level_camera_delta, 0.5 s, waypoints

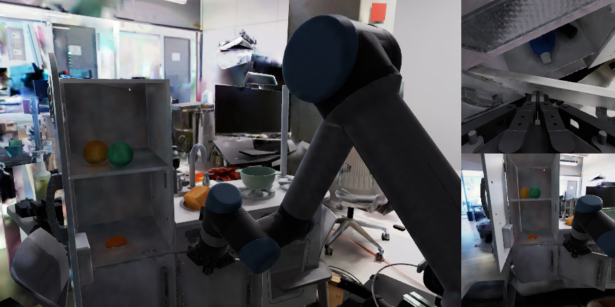R -60 491 825, -16 86 48, 99 17 4, 1. Camera 642, 0 21 98, 100 0 0

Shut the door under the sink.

R524493529506476493499
